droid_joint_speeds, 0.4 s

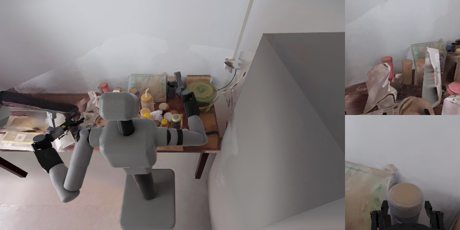R joints 27 37 -18 -89 40 28 6, 653 -224 203, 91 34 -25, 35 -94 0, 70. L joints 50 18 -69 -122 -41 21 -66, 262 421 227, 89 -38 -26, -39 -92 2, 70. Camera -480 -213 1179, 62 0 -78, 0 -100 0

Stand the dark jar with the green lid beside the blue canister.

[-0.81, 0.44, 0.57, -0.69, 0.27, -0.05, 0.18, 0.00, 0.00, 0.00, 0.00, 0.00, 0.00, 0.00, 0.00, 0.00]
